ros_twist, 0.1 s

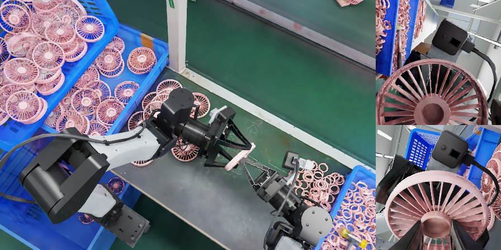R 269 -37 204, 24 97 5, 29 -2 -96, 26. L 278 -12 207, 8 -99 -7, 22 -5 97, 97. Camera 49 -15 868, 32 20 -93, 53 -85 0

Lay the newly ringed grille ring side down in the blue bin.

right_twist: {linear: {x: 0.000, y: 0.000, z: 0.000}, angular: {x: 0.00, y: 0.00, z: 0.00}}
right_gripper: {position: 0.020}
left_twist: {linear: {x: 0.000, y: 0.000, z: 0.000}, angular: {x: 0.00, y: 0.00, z: 0.00}}
left_gripper: {position: 0.098}
